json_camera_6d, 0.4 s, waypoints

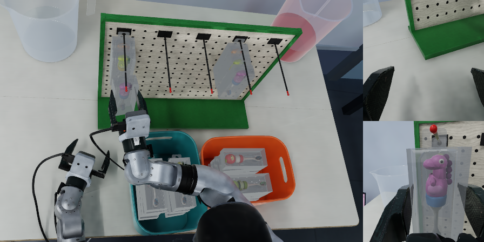R -125 -60 778, -22 -96 18, 94 -15 30, 48. L -239 73 943, 17 -74 65, 91 37 17, 82. Camera 978, 23 -40 -89
{"right": {"position": [-0.125, -0.060, 0.778], "rotation": [0.263, -0.236, -0.936, 0.940, -0.155, 0.303], "gripper": 0.048}, "left": {"position": [-0.239, 0.073, 0.943], "rotation": [0.368, -0.566, -0.738, 0.914, 0.368, 0.174], "gripper": 0.082}}

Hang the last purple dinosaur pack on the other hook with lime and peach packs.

{"right": {"position": [-0.124, -0.074, 0.782], "rotation": [0.258, -0.232, -0.938, 0.948, -0.128, 0.293], "gripper": 0.007}, "left": {"position": [-0.239, 0.073, 0.943], "rotation": [0.368, -0.566, -0.738, 0.914, 0.367, 0.174], "gripper": 0.082}}
